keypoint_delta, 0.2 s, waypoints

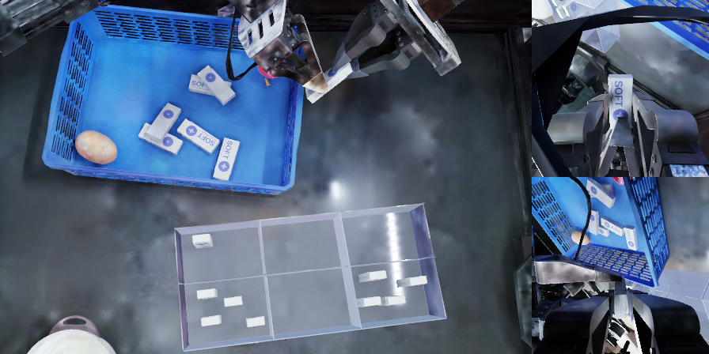R 115 546 273, -69 66 -30, 72 57 -40, 9. L 86 555 260, 71 58 -40, -1 58 81, 20. Camera 729, 4 97 24, 100 -4 0

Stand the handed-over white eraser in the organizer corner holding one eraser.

R500500500506505496494495503 L500500500500512517500488483
